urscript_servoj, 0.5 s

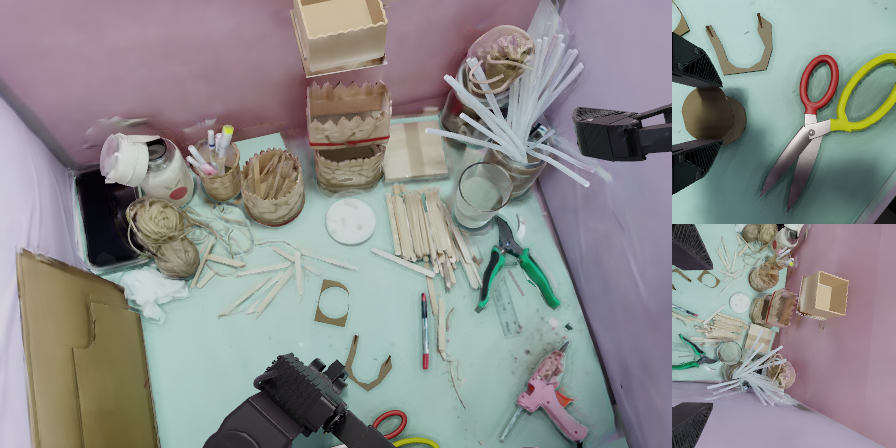R joints -25 -171 -3 -104 -170 63 5, 370 -227 625, 54 9 -83, 15 -99 -1, 108. L joints 11 2 -16 -120 -83 -40 -101, 262 61 42, 6 -8 -99, -57 82 -10, 50. Camera 162 64 1104, 32 -8 -95, -24 -97 0
servoj([-0.4362, -2.9899, -0.0585, -1.8195, -2.9642, 1.1029, 0.0893]) # right
rq_move(0) # right
servoj([0.1966, 0.0283, -0.2762, -2.0924, -1.4477, -0.6936, -1.7663]) # left
rq_move(136) # left

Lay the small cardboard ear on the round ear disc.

servoj([0.1294, 0.0912, -0.3821, -1.9957, -1.4684, -0.5746, -1.7801]) # left
rq_move(160) # left
